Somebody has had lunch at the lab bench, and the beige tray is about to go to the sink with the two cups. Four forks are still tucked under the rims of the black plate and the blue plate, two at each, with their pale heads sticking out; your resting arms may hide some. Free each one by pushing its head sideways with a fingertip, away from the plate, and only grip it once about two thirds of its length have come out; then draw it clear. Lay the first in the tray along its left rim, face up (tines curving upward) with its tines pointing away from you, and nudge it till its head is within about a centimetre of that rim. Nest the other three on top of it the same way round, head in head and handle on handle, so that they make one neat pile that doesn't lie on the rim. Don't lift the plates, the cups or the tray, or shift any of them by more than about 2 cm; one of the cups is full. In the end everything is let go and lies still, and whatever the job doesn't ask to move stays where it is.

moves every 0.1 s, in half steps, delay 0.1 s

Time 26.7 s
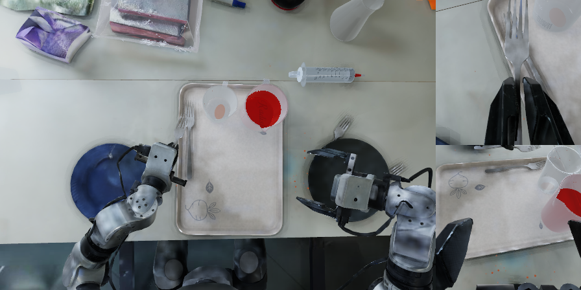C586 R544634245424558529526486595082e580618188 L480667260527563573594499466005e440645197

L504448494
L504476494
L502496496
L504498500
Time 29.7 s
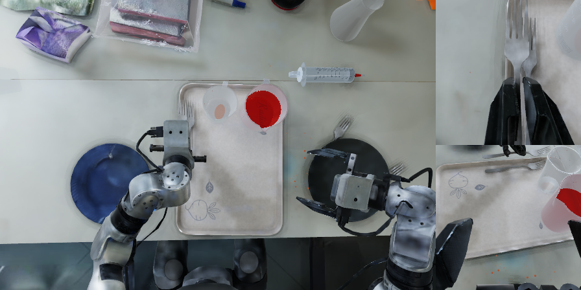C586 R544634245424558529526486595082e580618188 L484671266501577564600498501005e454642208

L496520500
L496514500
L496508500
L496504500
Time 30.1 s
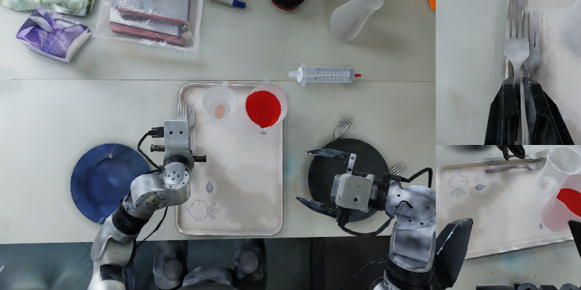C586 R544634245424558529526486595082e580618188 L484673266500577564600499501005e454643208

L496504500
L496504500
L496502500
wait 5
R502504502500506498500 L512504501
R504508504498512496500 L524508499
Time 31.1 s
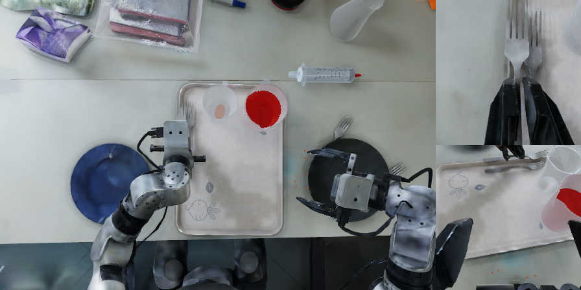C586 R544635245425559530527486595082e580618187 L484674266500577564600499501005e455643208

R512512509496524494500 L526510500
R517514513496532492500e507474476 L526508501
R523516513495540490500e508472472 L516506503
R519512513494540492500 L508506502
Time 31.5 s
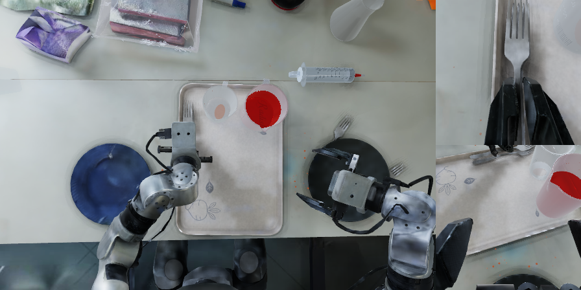C586 R548638247433564538540487591082e581617185 L488676266500577564600499502005e457644208

R519510515494542494460 L506504502
R527512514494544492460 L504506502
R533514512492546492469 L502506500
R535516512492546494488 L504504500
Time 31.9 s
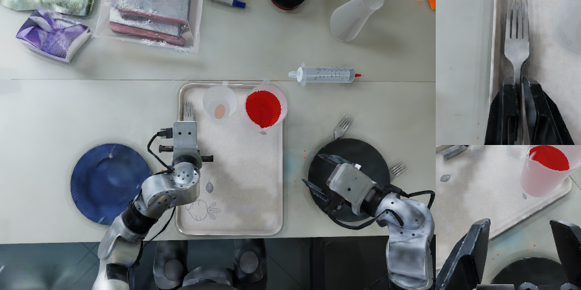C586 R554641249451569553563487576042e582615183 L488677266499577564600499502005e457644208

R537518510490544495500 L504504498502502500514
R540518508490544495500 L502502500502502500511
R544518509490546495500 L504500498500502500508
R546520507490546497500 L504498500
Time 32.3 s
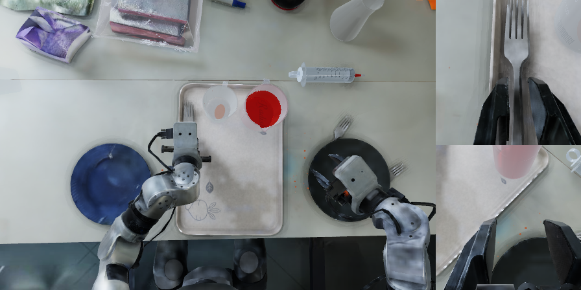C586 R560644251466573559579488560039e582615183 L488677266499576564600500501014e457644207

R550522505488546497500 L502480500
R554526503488546497500 L498462500
R552526501488542499500 L474454495506502498500
R546526497488536499500e498504506 L446458491512502497500
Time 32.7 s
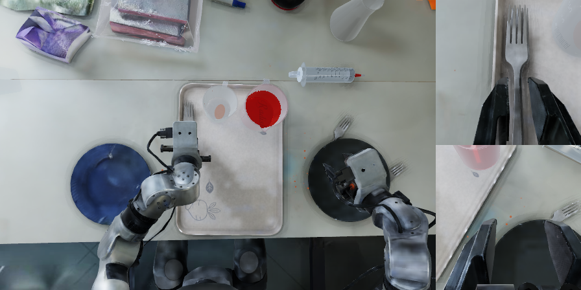C586 R569647252484576562592489538039e581618186 L487674266499576565600501501014e456643208

R542522498490532499500e500498504 L430464490514502497500
R538520498492528502500 L435464488512502497535
R538520500494528502500 L437462488510502495535
R538520500494530502500 L431462488510502497523
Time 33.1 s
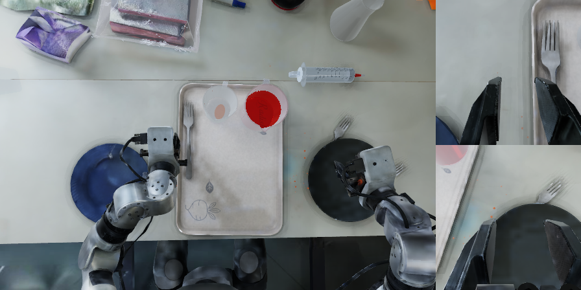C586 R577650252496580560597490520039e580619187 L475668265498571570600501502035e447643204

R528512500496522500500 L454472491508502496505
R528512500496520502500 L452474491506502496500
R534512500496522500500e500496500 L445474489504500496500
R540516500496528502500e500498502 L423470488504498498500
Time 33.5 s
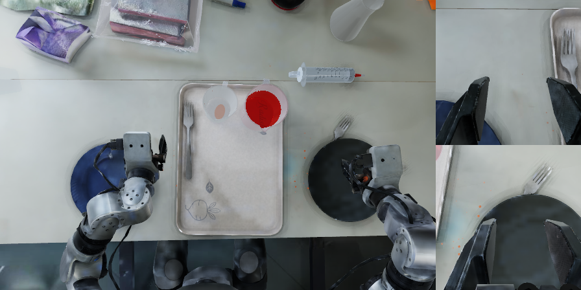C586 R583653251506581558599490504039e580621189 L463663263499568574600501501049e438641199

R526512500498520502500 L450476491
R528514500498520502500 L448476491504500496500
R534514502500522502500 L441474487504500496500
R544516501500528502500 L421468483506498498500
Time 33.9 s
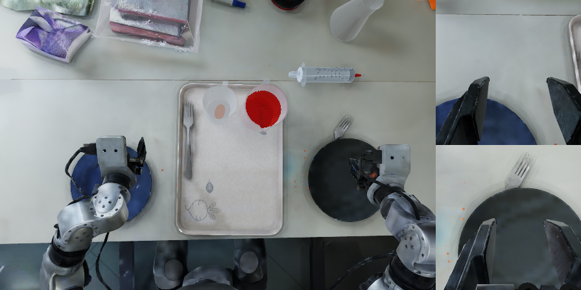C586 R589656251512582555599491491039e580621189 L452659261499566575600500501049e431638195

R534512500500520500500e504490496 L446474491e477488475
R548514501500526498500e504486496 L474484497e495500490
R556520499500532502500 L490492499
R568534498500542504500 L486498499
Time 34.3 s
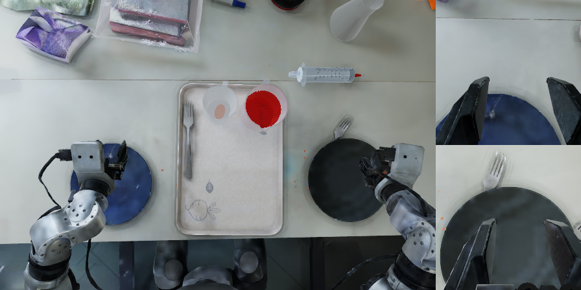C586 R596658250521582553597490477039e580621189 L448656260501565576600498500049e427636191

R576534496500544502500 L490500499
R556524495500530498500 L490500499
R559524491500530498500 L490500499
R565528492502534498500e500498504 L492500500
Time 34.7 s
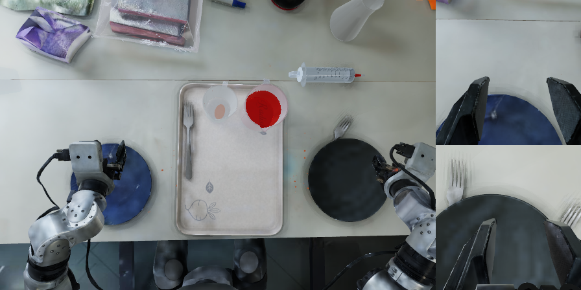C586 R606663249530583548590493456039e579622191 L447656260501564577600498501049e427636191

R557524491502528498500e500496504 L494502500
R555524489504526496500 Le508508502
R548520495506524496500 Le510510505
R553524491506526494500
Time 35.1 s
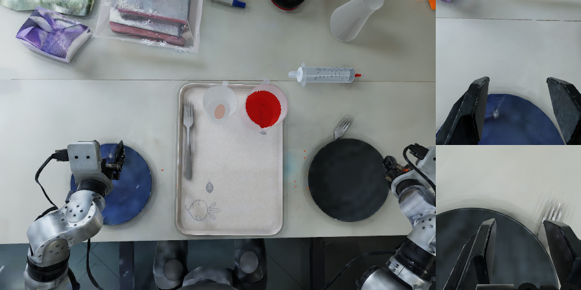C586 R616667248538582544581494441039e578622192 L446656260501565576600498501049e428637191

R537518492502518494500
R531514492502514494500
R526512494502512494500
R526512494504512494500
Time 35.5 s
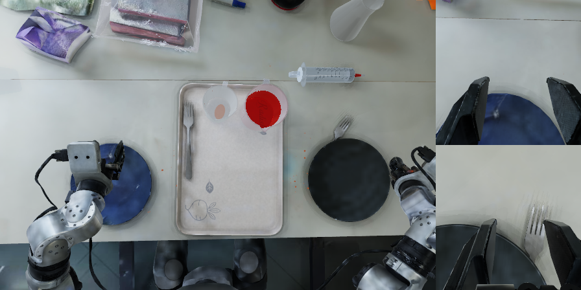C586 R622671246545580541572495431039e578623193 L446656260500565576600498501049e428638191

R522508495504510494500
R520506497504508494500
R520508495502508494500
R518508493502508496500
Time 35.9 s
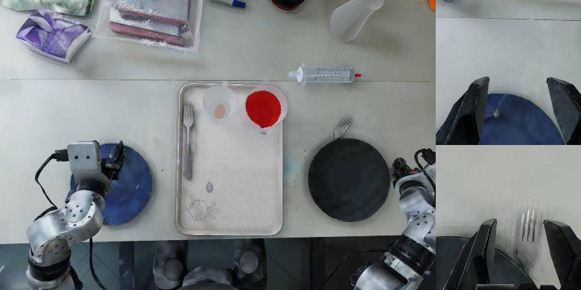C586 R625672245548578541568496427039e577624193 L446656260500565576600498501049e428638191

R518506495502508496500
R512502499 Le508508504
R508502500 Le508508504
hold
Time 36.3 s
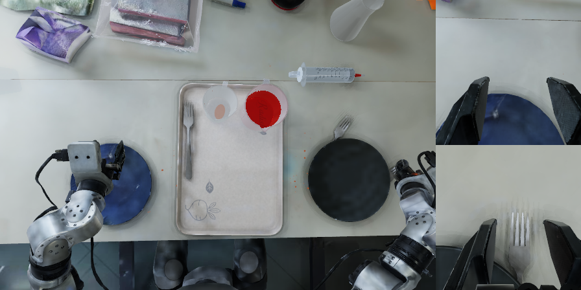C586 R627674244550577539565497424039e577625193 L446656260501565576600498501049e429638191

hold
hold
hold
hold
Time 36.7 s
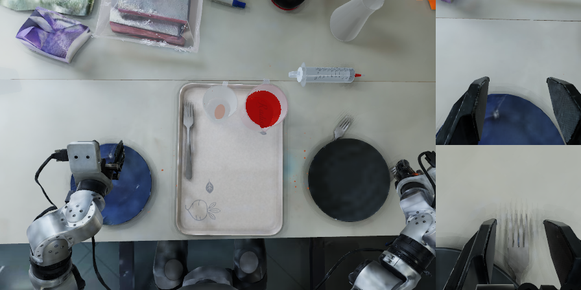C586 R628674244551577539565496424039e577625193 L446656260500565576600498501049e429639192

hold
hold
R502514498
R504530494
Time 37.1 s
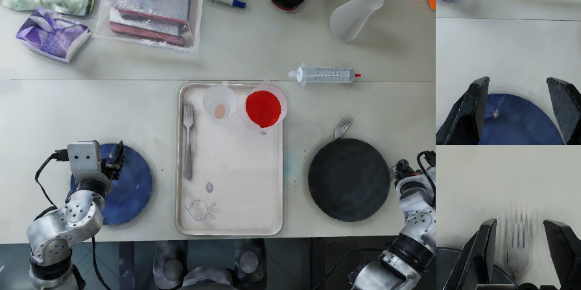C586 R628674244551577539565495424039e577625194 L446656260500565576600498501049e429639192

R504540492
R504538492
R513524483498508498500
R522512471498516500500
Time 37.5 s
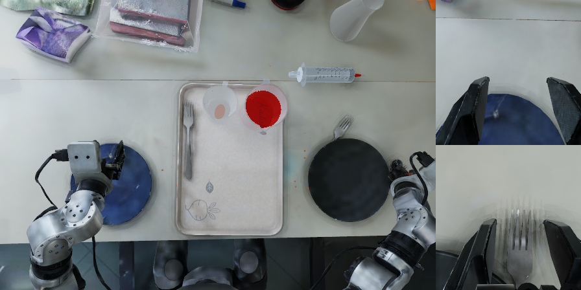C586 R628680244551576540565496424039e576627195 L446656260500565576600498501049e429639192

R528504460498528502500
R533504450498538504500
R531502444498544504500
R530502438498546504500
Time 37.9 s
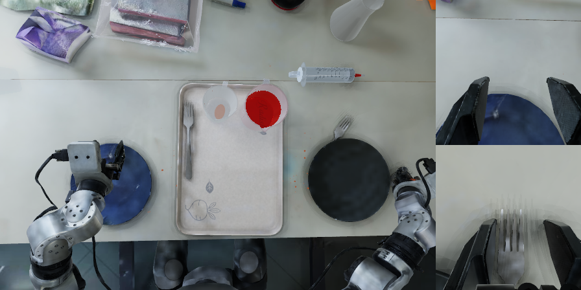C586 R632680237557577530553494415039e576627194 L446656260500565576600498501049e429639192

R526500439500548506500
R521500441502548506500
R518502439502548506500
R514502435502548506500
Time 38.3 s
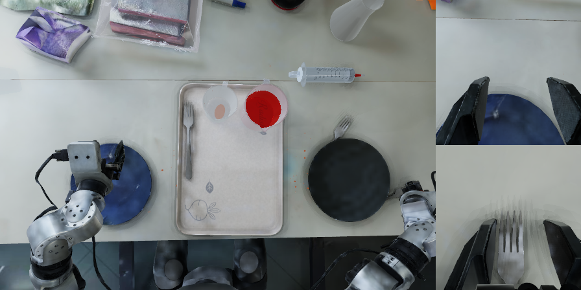C586 R637680226562578512528493404039e576628192 L446656260500565576600498501049e429639192

R507500440504544504500
R505498444504542504500
R503498452504536504500
R501498456502534504500
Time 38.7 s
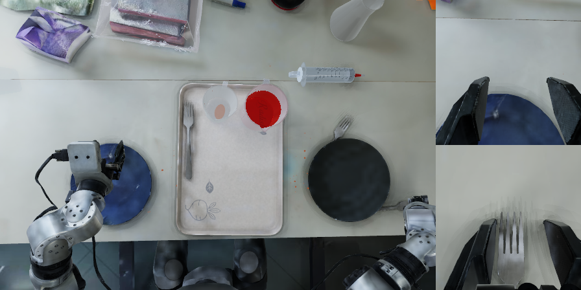C586 R638681215561579496502493400039e576630188 L446656260500565576600498501049e429639192

R500498466502524502500
R501498474502518502500
R494498494502510502500
R488498507
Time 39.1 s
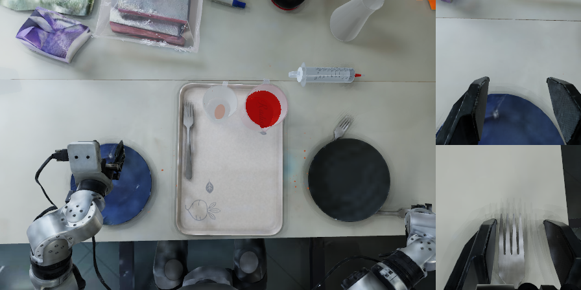C586 R637681210559580488489493401039e576632187 L446656260500565576600498501049e429639192

R465498514
R451498513
R461496508
R466496506
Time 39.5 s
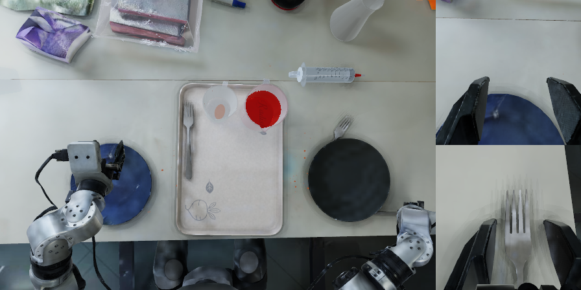C586 R632681212559580487487493401039e573637185 L446656260500565576600498501049e429639192

R468498502
R468500504
R476498503
R480498501
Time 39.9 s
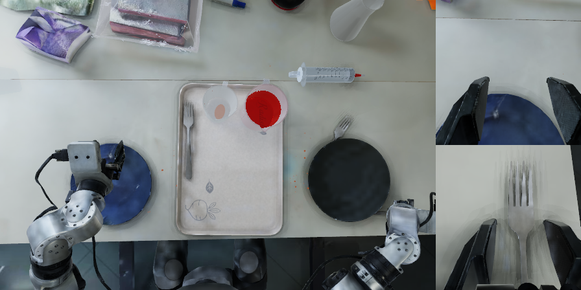C586 R626681213559580487487494401039e570641183 L446656260500565576600498501049e429639192

R482500499
R482500499
R488500497
R488500497500500500482
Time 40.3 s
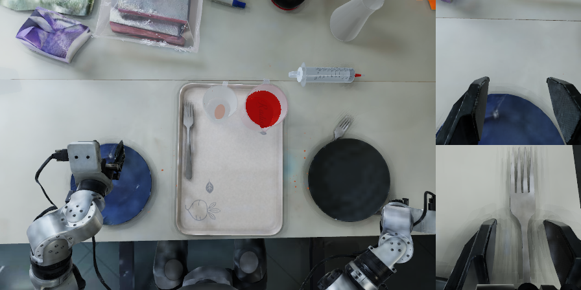C586 R623681214559580487487494401039e569643182 L446656260500565576600498501049e429639192

R486502497500500500482
R488502497500500502489
R494500498
R496500496
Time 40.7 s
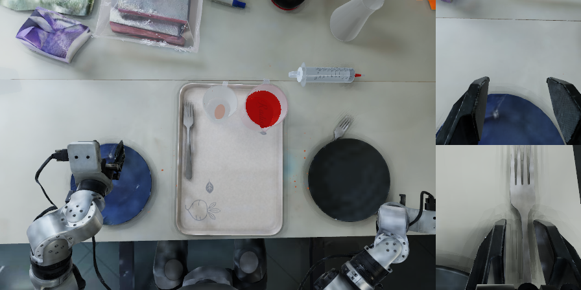C586 R621681214559580487487494401021e568644182 L446656260500565576600498501049e429639192

R498500498
hold
hold
R500502496
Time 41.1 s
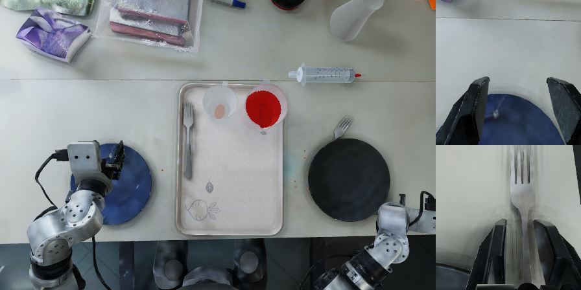C586 R621680214559580487487494401021e568644182 L446656260500565576600498501049e429639192

hold
hold
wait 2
R498500500500496498500
R496500498
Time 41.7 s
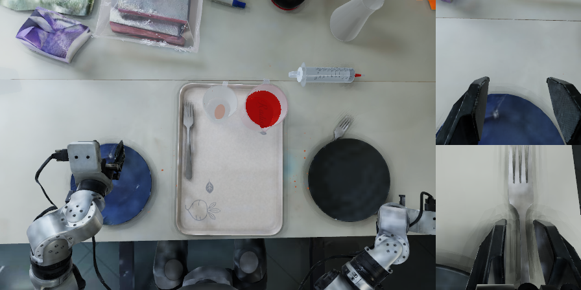C586 R621681213558580487487494401021e568644182 L446656260500565576600498501049e429639192

R496500500500494500500
R494502502500492502500
R496502500500494502479
R498498502502498500479
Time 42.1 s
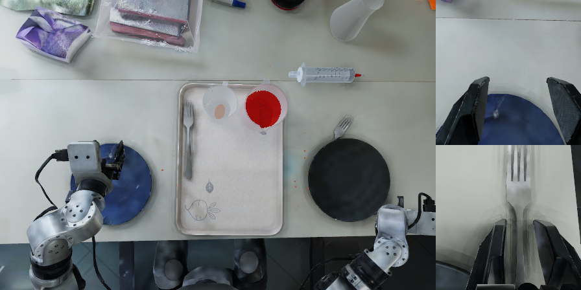C586 R621681213559580488490493401015e568644180 L446656260500565576600498501049e429639192

R500500502502500500491
hold
hold
hold
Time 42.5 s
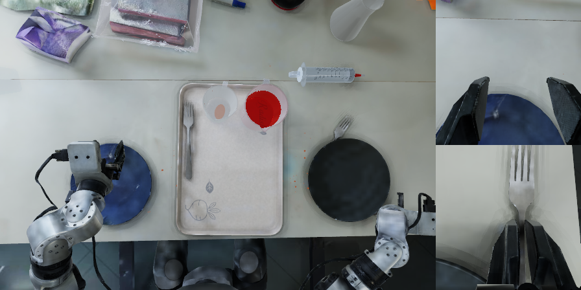C586 R621681213559580489491494401005e568645179 L446656260500565576600498501049e429639192

R495498484
R492496467
R486480463502496498496
R482468469504492496496
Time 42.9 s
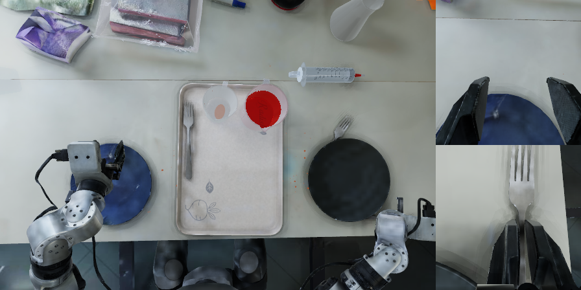C586 R620680209559580489490493401005e567645177 L446656260500565576600498501049e429639192

R474448499509480490496
R469438522513470487496
R460440536515462485496
R452452535515458485496
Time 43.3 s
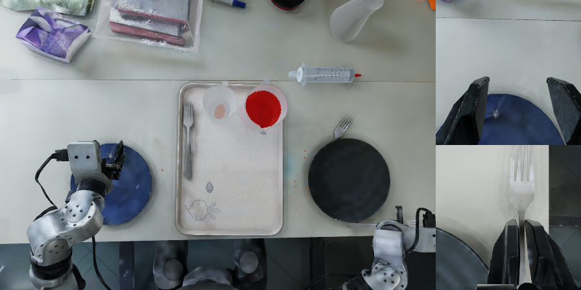C586 R616672209564577500502498400005e565646170 L446656260500565576600498501049e429639192

R444466535513456487496
R440472535513454489496
R436480532511452491496
R430488530508450492496
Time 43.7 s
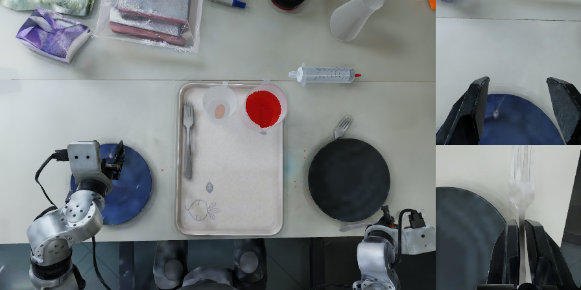C586 R608666214567570522527505404005e563647165 L446656260500565576600498501049e429639192

R426494528506450494496
R422496526506452494496
R418498525504452496496
R419498523502452496496
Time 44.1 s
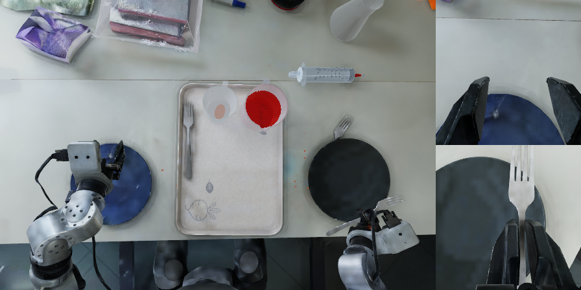C586 R596664220560566544554508416005e561647159 L446656260500565576600498501049e429639192

R419500519500452494496
R413504517500452496496
R413506515498452494496
R413506515496454494496e501492486
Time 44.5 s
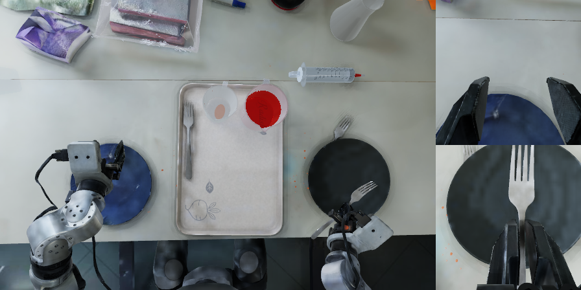C586 R582663224546564561576507435005e559646156 L446656260500565576600498501049e429639192

R439508509496468496496e503492490
R437508508496470496496
R431508512498468496496
R439508509496472496496
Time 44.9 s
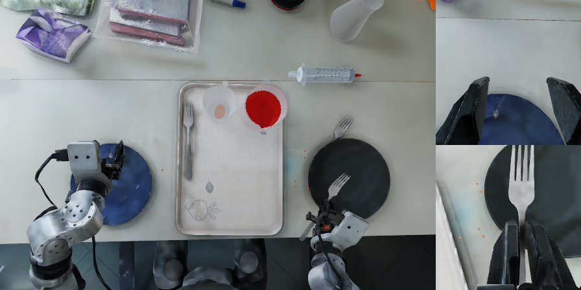C586 R570664227534563570588504453005e559646155 L446656260500565576600498501049e429639192

R435508508496472496496
R429510510494468496496
R431510510494470496496e511502521
R429512510494470496496
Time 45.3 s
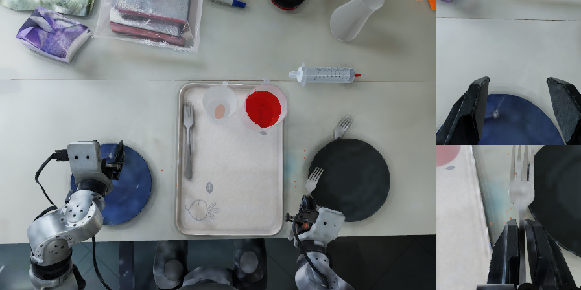C586 R559664230522563574596501471005e559647158 L446656260500565576600498501049e429639192

R423512512494470496496
R425510514494472496496
R421512511492470494496
R415516509490470495496
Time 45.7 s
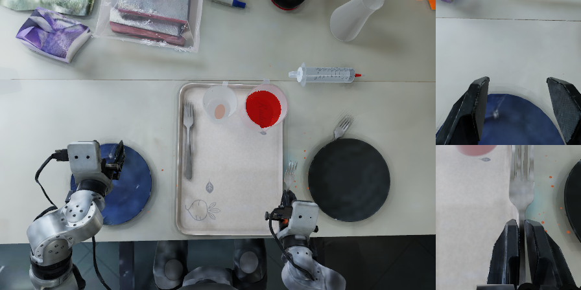C586 R547664234513563577599496487005e561648165 L446656260500565576600498501049e429639192

R409518511488468495496
R438518504490478497496e505500546
R438520506488480497496e503498550
R433518512490482495496
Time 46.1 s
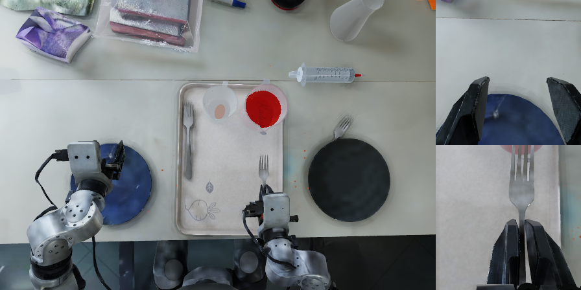C586 R535665237503565576600492503005e560650176 L446656260500565576600498501049e429639192

R415516521490478495496
R433518508488482497496
R439520513488486497496e485494559
R435518520488488497496e480490567
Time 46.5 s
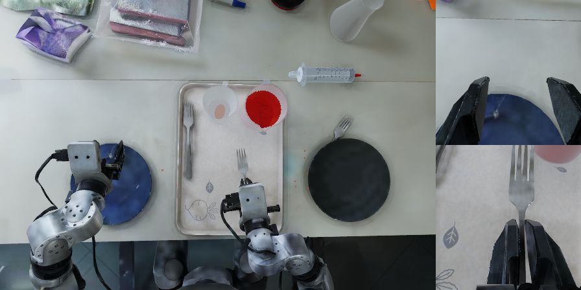C586 R524666241497567574598489514005e557651187 L446656260500565576600498501049e429639192

R420516529488486495496
R441518517490490495496
R445520521488494497496
R444516533490498497496e459486554
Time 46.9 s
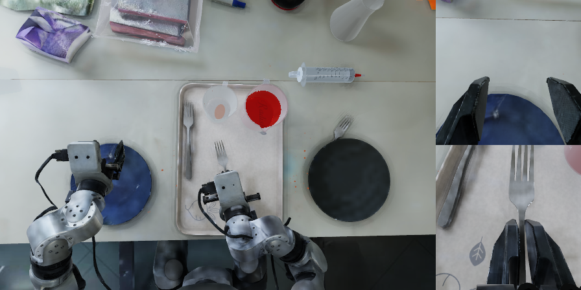C586 R513668245494571570597488521005e552649198 L446656260500565576600498501049e429639192

R429512550490500499496e446478565
R454514531492502498496
R458516538490510499496
R459510548492514502496
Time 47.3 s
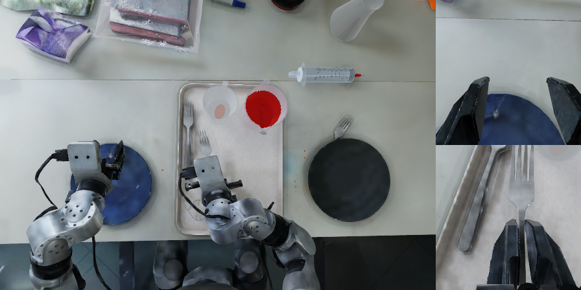C586 R504671252495575565597488521005e544646207 L446656260500565576600498501049e429639192

R461504548494512502496
R474508543494516502496
R478506541496516502496
R475502543498518504496
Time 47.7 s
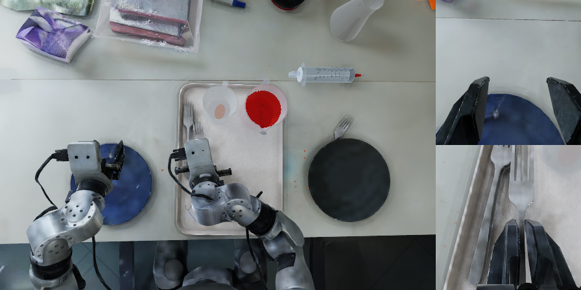C586 R499673258499578562599490514005e538644211 L446656260500565576600498501049e429639192

R486498539500516504496
R488496533500516504496
R490494527500512502496
R487492523502510504496
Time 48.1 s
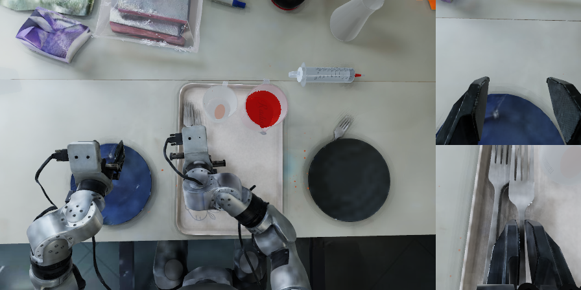C586 R497674263504580560600492504005e534642213 L446656260500565576600498501049e429639192

R489492523502510502496
R487490523502508504496
R487490523502508502496
R489490517502506502496
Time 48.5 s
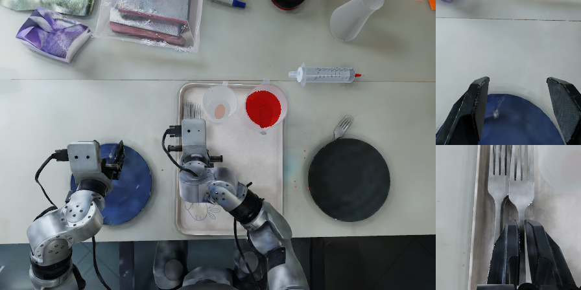C586 R497675266507581559600493498005e531640215 L446656260500565576600498501049e429639192

R487488511
R490488507
R488486507
R488486507506498500496
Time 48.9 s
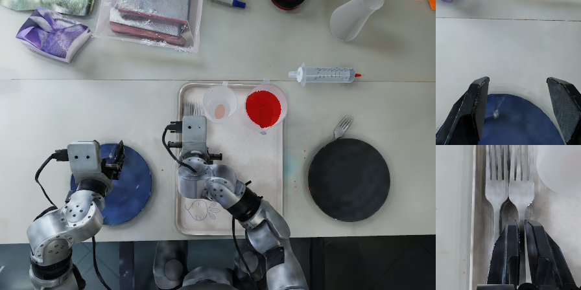C586 R497676267508581558600494495005e530639215 L446656260500565576600498501049e429639192

R488486507
R490490503
R496494502
hold
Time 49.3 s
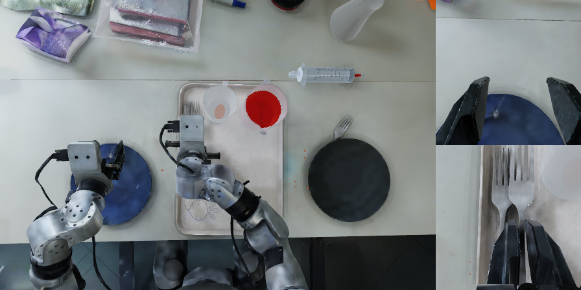C586 R495674268508580559600494496005e529639215 L446656260500565576600498501049e429639192

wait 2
R488500501
R476502501500498502496
R476506501
R486510499
